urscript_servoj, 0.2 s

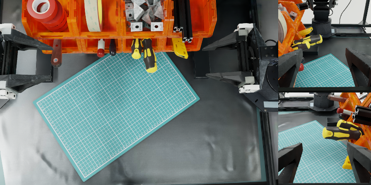R joints -1 -57 71 0 -6 1, 2 -193 257, 1 99 -15, 100 -1 0, 56. L joints -2 -53 68 -3 -14 1, -5 177 289, -2 -100 -1, -100 2 3, 56. Camera -165 1 800, 17 -4 -98, -3 -100 4
servoj([-0.0120, -0.9883, 1.2311, 0.0002, -0.0987, 0.0127]) # right
rq_move(0) # right
servoj([-0.0264, -0.9206, 1.1816, -0.0494, -0.2422, 0.0157]) # left
rq_move(0) # left

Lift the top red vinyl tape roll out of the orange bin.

servoj([-0.0090, -0.9442, 1.1163, -0.0702, -0.0897, 0.0374]) # left
rq_move(126) # left
